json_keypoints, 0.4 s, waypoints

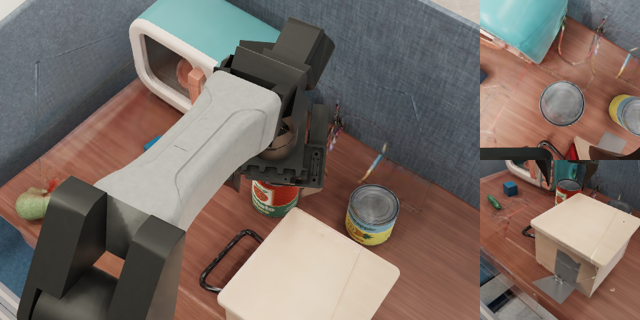R 354 68 113, 31 17 -94, 52 -86 2, 74. Camera -11 -175 849, 43 34 -84, 62 -78 0
{"arm": {"points": [317.1, 47.4, 225.1, 330.2, 107.7, 112.0, 378.6, 27.5, 113.6]}}

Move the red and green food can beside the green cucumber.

{"arm": {"points": [332.0, 52.7, 217.7, 355.5, 118.6, 109.6, 399.6, 36.3, 109.4]}}
